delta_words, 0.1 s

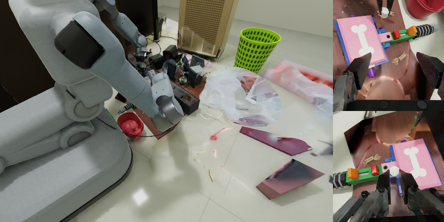R -155 774 906, -41 73 54, 81 4 58, 14. L -200 752 990, -1 76 -65, -87 -32 -37, 69. Camera 893, 0 74 68, 100 0 0

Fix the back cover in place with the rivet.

R left 23 up 2 away 9 tipnear 2 ccw 2 tipright 3 close 14 L right 0 tipaway 0 open 1
